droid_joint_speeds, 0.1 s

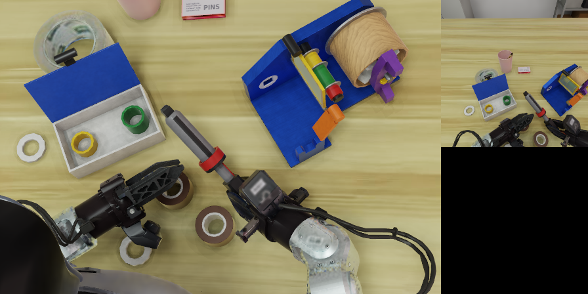R joints 21 -32 8 -22 12 15 40, 202 -98 57, 55 68 -48, -75 65 6, 20. L joints -22 45 -84 -7 81 33 21, 219 -15 91, 58 -81 -5, -38 -32 87, 46. Camera 1 -204 877, 30 15 -94, 6 -99 -14

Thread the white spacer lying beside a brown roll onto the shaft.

[0.00, 0.00, 0.00, 0.01, 0.00, 0.00, 0.00, 1.00, 0.05, 0.17, 0.02, -0.31, -0.36, -0.17, -0.10, 0.45]
